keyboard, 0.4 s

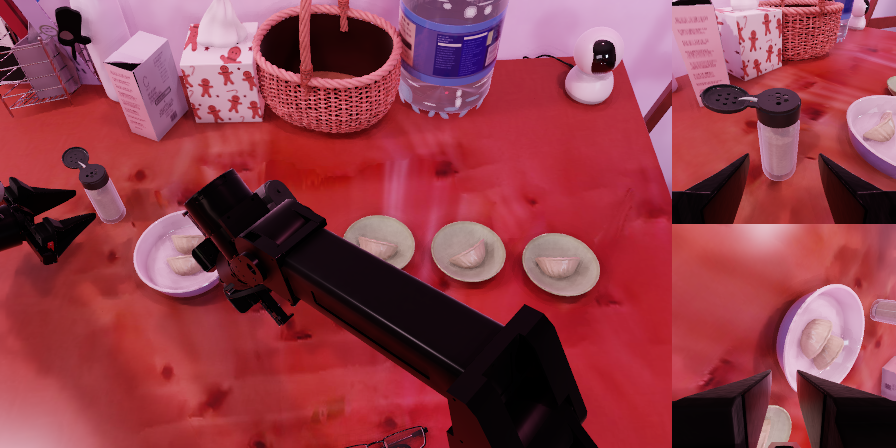R -164 643 415, -41 82 40, -60 -58 55, 21. L -386 652 537, 69 35 63, 68 -1 -74, 57. Camera 708, -3 79 61, 100 3 0

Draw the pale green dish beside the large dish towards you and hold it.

R> d85 f8 w9 i1 e8 j2 L> z2
